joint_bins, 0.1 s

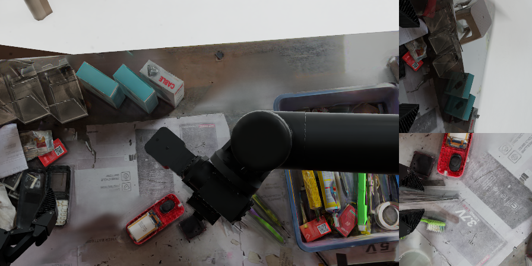R joints -51 -18 92 -94 -121 52 -71, 223 15 36, 0 0 -100, 71 -71 0, 26. L joints 55 13 26 -135 15 22 -26, 272 327 151, 79 -23 -56, -27 -96 3, 105. Camera 170 44 916, 20 -2 -98, -8 -100 0

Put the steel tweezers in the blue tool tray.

128 129 129 130 130 129 131 62 128 128 128 128 128 128 128 255
